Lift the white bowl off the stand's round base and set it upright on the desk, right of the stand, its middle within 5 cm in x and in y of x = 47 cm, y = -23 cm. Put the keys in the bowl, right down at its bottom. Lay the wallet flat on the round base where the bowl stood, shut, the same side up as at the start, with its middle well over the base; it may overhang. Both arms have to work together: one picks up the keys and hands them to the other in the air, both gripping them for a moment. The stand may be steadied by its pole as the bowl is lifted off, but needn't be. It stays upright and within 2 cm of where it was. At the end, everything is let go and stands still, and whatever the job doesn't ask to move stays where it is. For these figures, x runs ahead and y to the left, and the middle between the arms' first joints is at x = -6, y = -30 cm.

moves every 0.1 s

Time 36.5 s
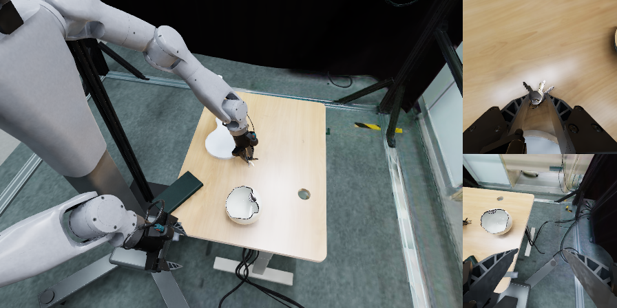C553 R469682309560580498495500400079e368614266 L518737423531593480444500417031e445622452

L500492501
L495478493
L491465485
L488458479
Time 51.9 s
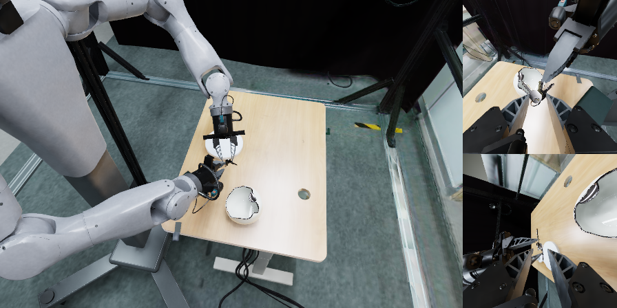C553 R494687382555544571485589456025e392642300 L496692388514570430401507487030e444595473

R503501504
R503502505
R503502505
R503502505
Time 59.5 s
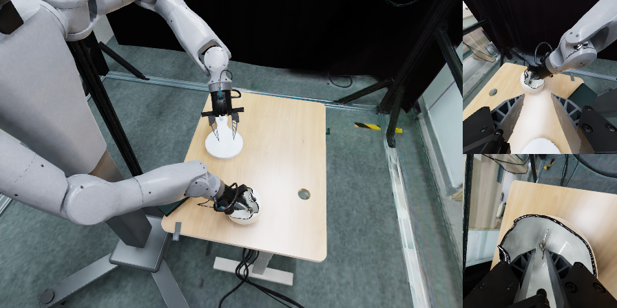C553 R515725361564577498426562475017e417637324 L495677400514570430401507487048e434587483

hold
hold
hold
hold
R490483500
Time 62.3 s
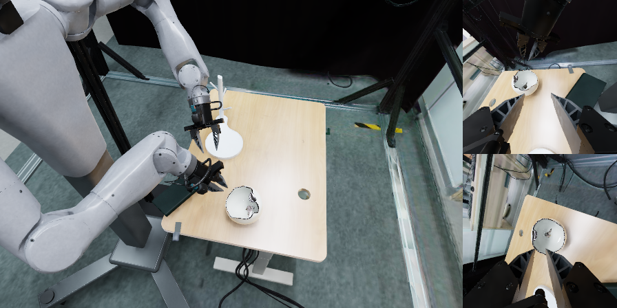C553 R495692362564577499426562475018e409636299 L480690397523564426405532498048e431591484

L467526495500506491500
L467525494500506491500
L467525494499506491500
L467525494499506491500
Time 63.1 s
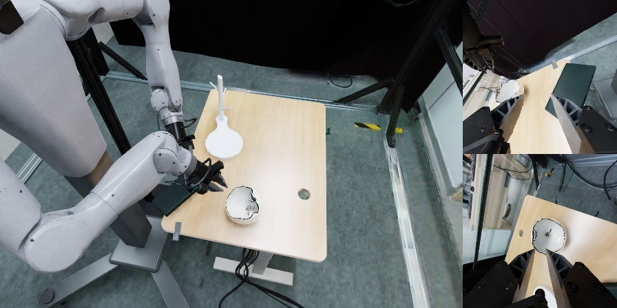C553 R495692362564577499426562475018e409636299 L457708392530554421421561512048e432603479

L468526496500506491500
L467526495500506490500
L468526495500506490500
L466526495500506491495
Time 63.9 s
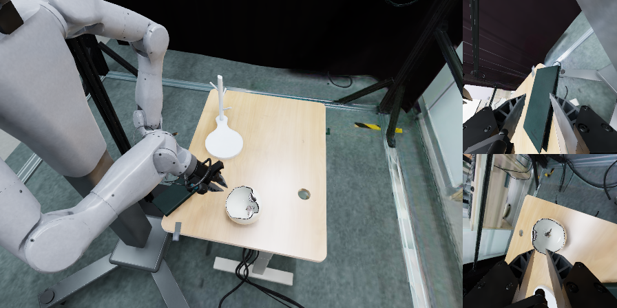C553 R495692362564577499426562475018e409636299 L436725388532543415447582521043e429623467

L481517497499506491500
L488511499500503495500
L491509499500504492500
L493509498500506488500
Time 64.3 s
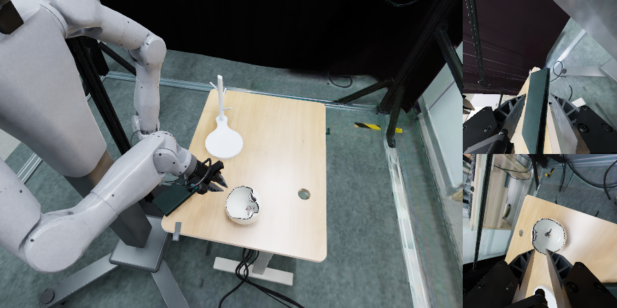C553 R495692362564577499426562475018e409636299 L433730388532538413460588524043e426629463

L493509499500506491500
L495508499500505491500
L497507500500505489500
L496507499499506490500
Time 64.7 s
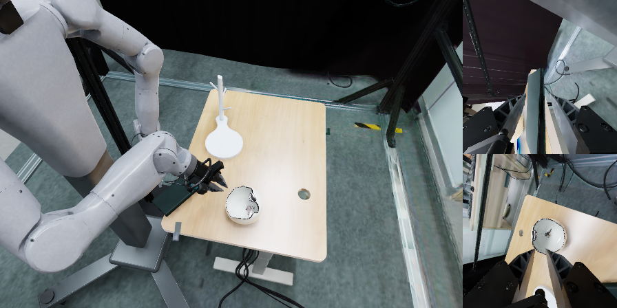C553 R495692362564577499426562475018e409636299 L432732388530533411475593526043e424634458

L497505499500504494500
L497505499500503494500
L497505499499504492500
L497506500500505491500
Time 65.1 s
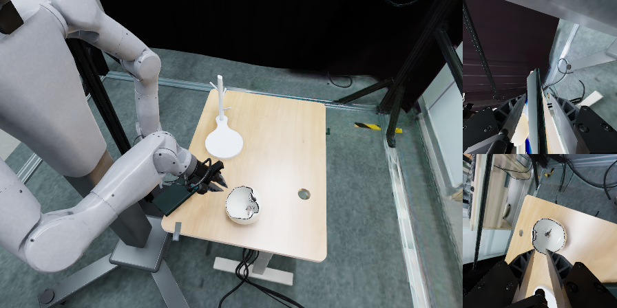C553 R495692362564577499426562475018e409636299 L432734388529529409487596526043e421637454

L497505499500504493500
L497503499500502497500
L497501499
L498500500
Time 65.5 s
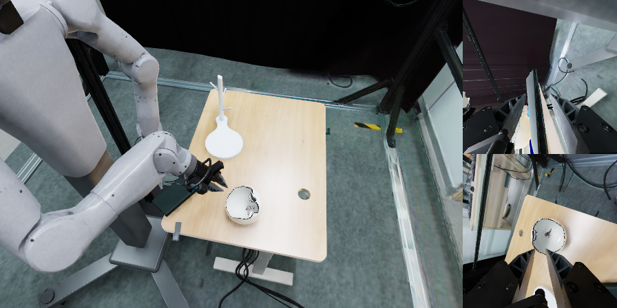C553 R495692362564577499426562475018e409636299 L431735387528528408491596526043e420639452

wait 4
L503502485500501499500
L507503471
L508501470
L508501477
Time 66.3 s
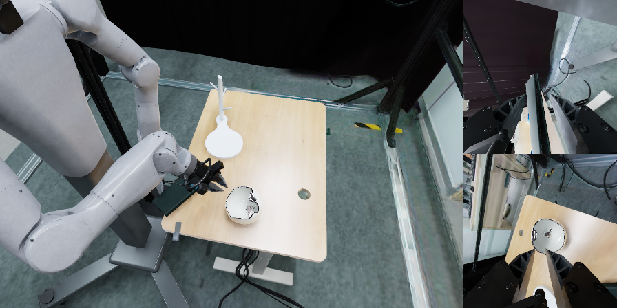C553 R495692362564577499426562475018e409636299 L433736379527528408492596527043e421640448

L508501480
L506497486499500500490
L504494493499500500490
L502493498500500500484
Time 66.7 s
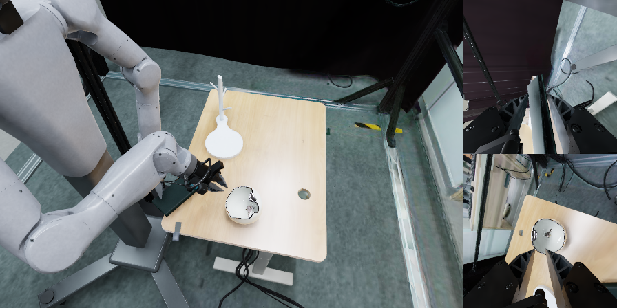C553 R495692362564577499426562475018e409636299 L434735374527527408493596526032e423640447

L502493499500500500489
L502491499500500500486
L501490499500500500491
L501489500500500500488
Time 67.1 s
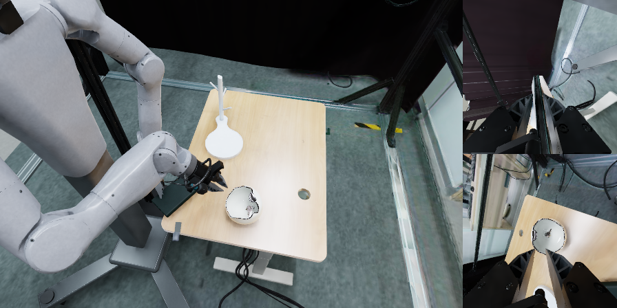C553 R495692362564577499426562475018e409636299 L435731374527527408493596526017e426637449

L500490500500500500490
L501494501500500500484
L501497500500500500485
L501499500500500500486
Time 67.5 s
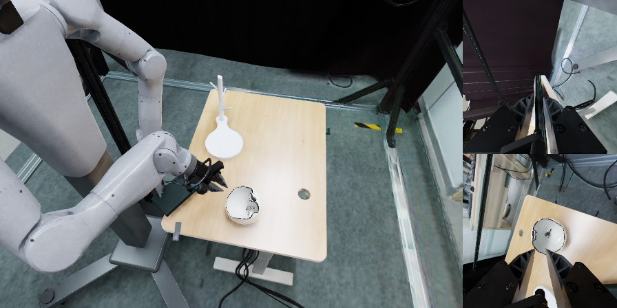C553 R495692362564577499426562475018e409636299 L435730374527528408493596527014e427635451

L500499500500500500486
hold
L507487507
L514475513
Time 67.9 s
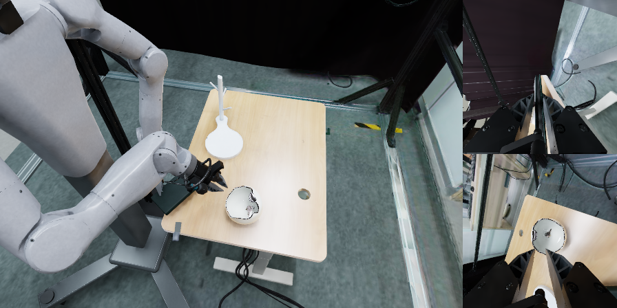C553 R495692362564577499426562475018e409636299 L436726375526528408493596527014e429633454

L519469518
L518468518
L511481511
L506493504
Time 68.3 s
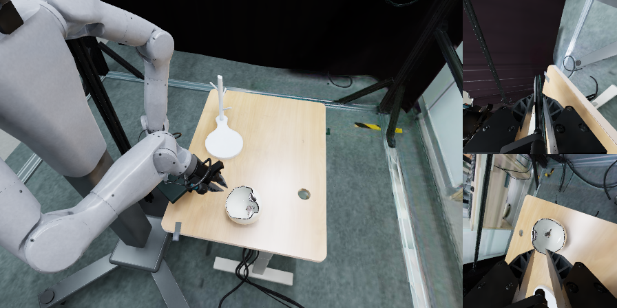C553 R495692362564577499426562475018e409636299 L441717381527528408493596527014e434624462

hold
hold
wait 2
L507502504500497501490e498500502
L526507516501490504490e494499507
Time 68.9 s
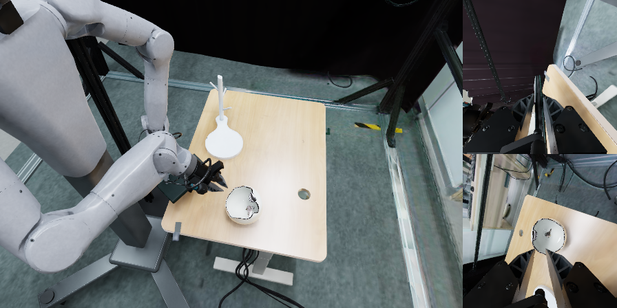C553 R495692362564577499426562475018e409636299 L443718382529528409490596526014e433624463

L551511535502482508490e489497513
L569511556501475509490e485494518
L578507573500471508490e482493521
L575501583499471508490e482491521
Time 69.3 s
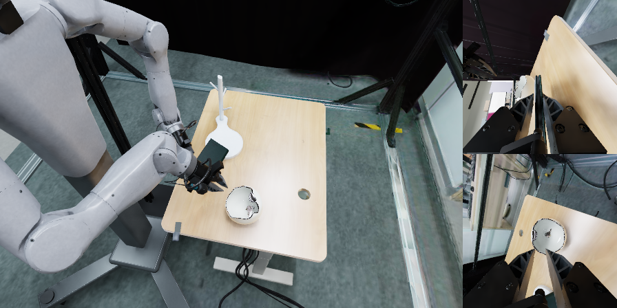C553 R495692362564577499426562475018e409636299 L470721405554534423468593519014e428622469

L567493585497473506490e484490519
L551489574497478503490e488491515
L530491549498487501490e492494509
L512496521500495500490e496498504
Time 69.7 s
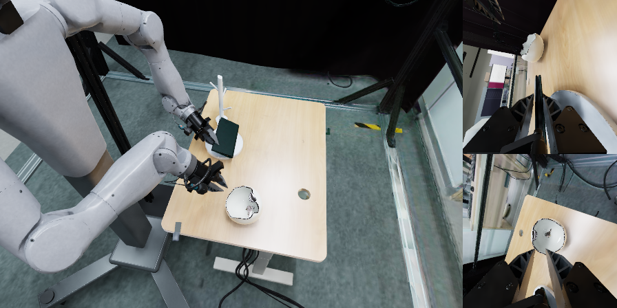C553 R495692362564577499426562475018e409636299 L487718429570534437461592507014e424619475

L503499505
hold
hold
hold
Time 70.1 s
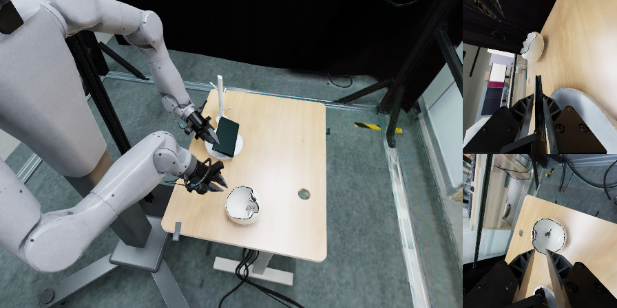C553 R495692362564577499426562475018e409636299 L488718429570535438461592507014e424619474

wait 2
L501510501
L502519502499499499490
L500519499
L499515498
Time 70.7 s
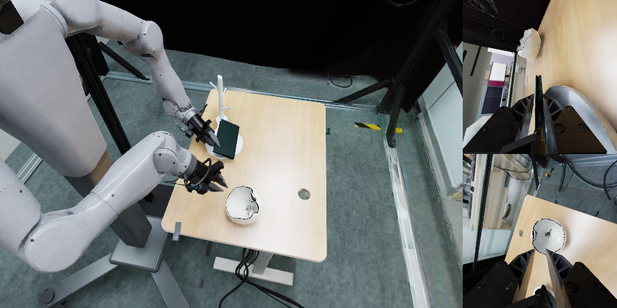C553 R495692362564577499426562475018e409636299 L488724430571534438462592506014e423624470

L500507499500500500514
L501502499500500500507
L500500499500500500512
L500500499500500500505
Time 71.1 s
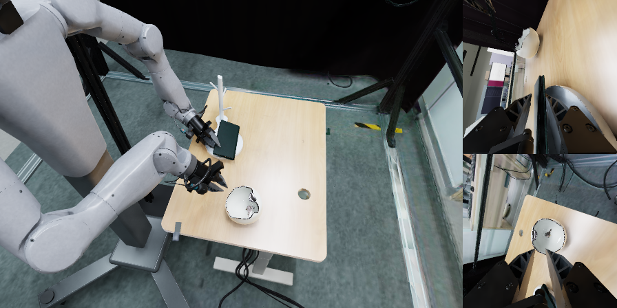C553 R495692362564577499426562475018e409636299 L488725430571534438462592506025e423626468

L500500499499500500510
L499500500500500500506
L491500507
L483500514
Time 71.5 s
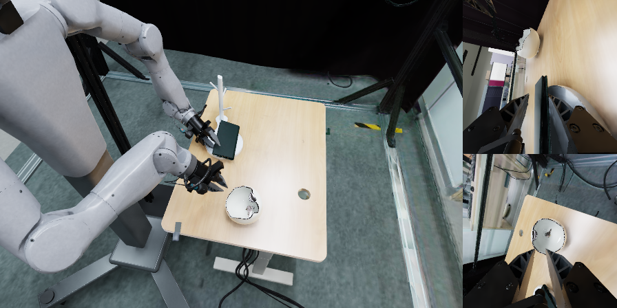C553 R495692362564577499426562475018e409636299 L487724432572533439462592506032e422625469

L478501519
L477502518
L484481512
L490459507
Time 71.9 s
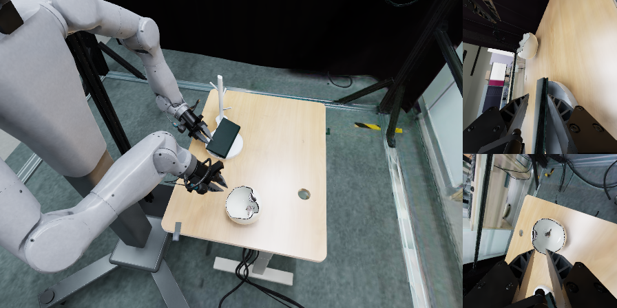C553 R495692362564577499426562475018e409636299 L479720437571534439461592506032e420620475

L497445506
L497445505
L498467503
L499489502
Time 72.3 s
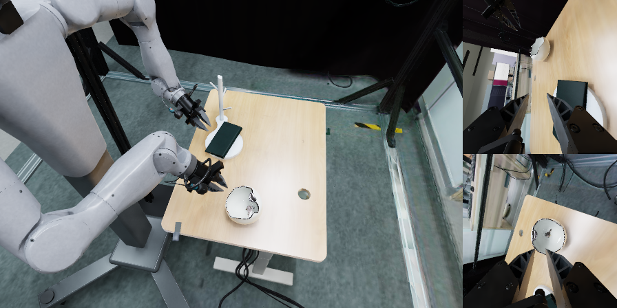C553 R495692362564577499426562475018e409636299 L479703439572534439462592506032e419604486

hold
hold
hold
hold
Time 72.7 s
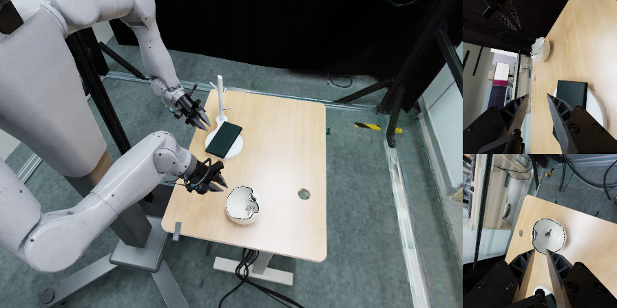C553 R495692362564577499426562475018e409636299 L479703439571534439462592506032e419604486

hold
hold
hold
hold
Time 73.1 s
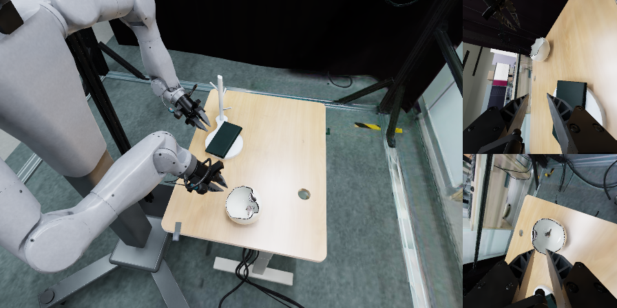C553 R495692362564577499426562475018e409636299 L478704439571534439462592506032e419604486

hold
hold
hold
hold
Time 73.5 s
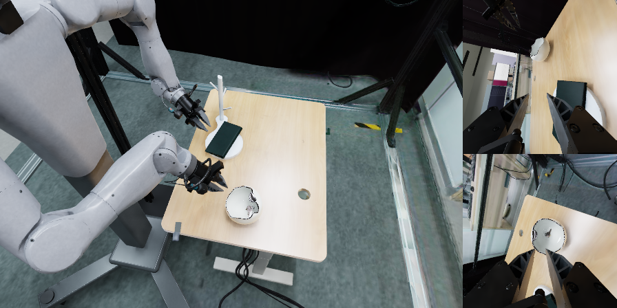C553 R495692362564577499426562475018e409636299 L478704439571534439462592506032e419604486

done
